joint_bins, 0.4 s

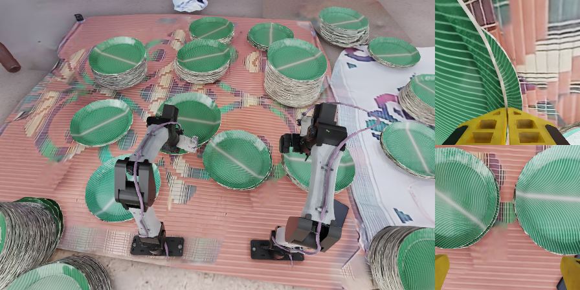R joints -14 79 97 -82 -7 -10, 285 -279 299, 46 1 -89, -3 -100 -2, 94. L joints -5 99 82 -54 3 97, 388 184 137, 31 -8 -95, -93 21 -32, 1. Camera -185 -5 982, 57 2 -82, 3 -100 0

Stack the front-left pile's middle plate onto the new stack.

128 128 128 128 128 128 255 100 129 137 106 119 103 0
